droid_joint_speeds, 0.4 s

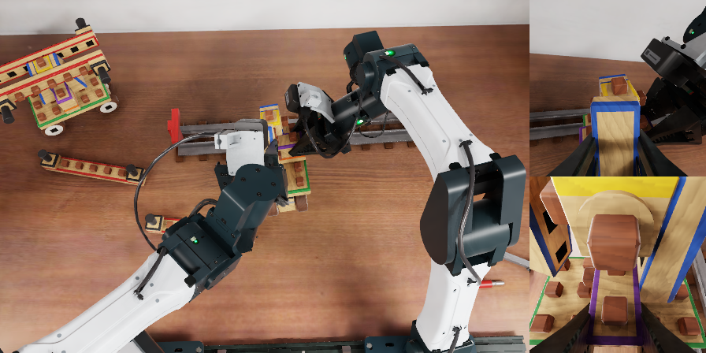R joints 13 120 103 -74 -53 -74, 362 -29 185, -19 78 -60, 97 5 -25, 31. L joints -46 72 48 -3 -28 -28, 325 28 255, 88 -24 -41, -15 -96 23, 31. Camera 31 29 898, 35 0 -94, -3 -100 -1

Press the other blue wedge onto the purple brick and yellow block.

[0.00, -0.03, -0.03, 0.04, 0.00, 0.01, 1.00, 0.00, 0.03, 0.03, -0.03, -0.02, -0.03, 1.00]
